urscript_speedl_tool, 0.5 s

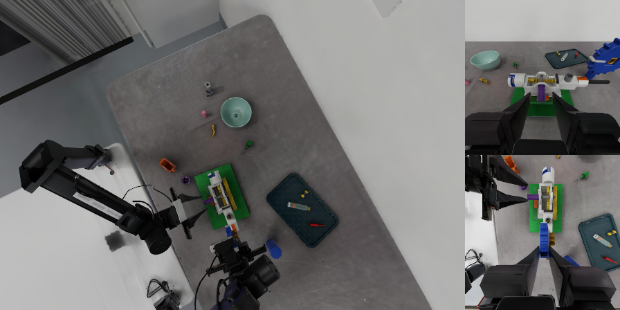R 2 729 -194, -13 95 29, 93 2 36, 16. L -106 799 -80, 81 51 31, 37 -3 -93, 39. Camera 936, 0 99 11, 100 0 0

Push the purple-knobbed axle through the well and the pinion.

speedl(in_tool([0.000, 0.000, 0.000, 0.00, 0.00, 0.00]), a=5) # right
rq_move(255) # right
speedl(in_tool([-0.015, -0.002, 0.033, 0.00, 0.00, 0.01]), a=5) # left
rq_move(143) # left
